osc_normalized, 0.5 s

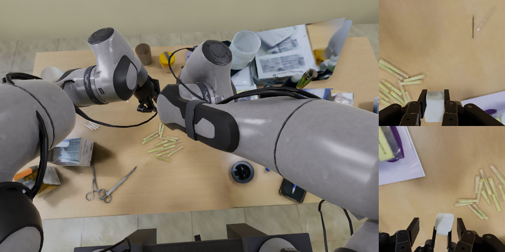R 548 22 138, 9 31 -95, -96 27 0, 60. L 564 96 93, -12 -24 -96, 92 -39 -2, 28. Camera 235 -11 839, 31 -2 -95, -6 -100 0

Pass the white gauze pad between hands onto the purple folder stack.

[0.016, 0.056, -0.005, 0.013, 0.001, -0.068, -0.35, 0.011, -0.036, 0.010, 0.000, 0.001, 0.043, 1.00]
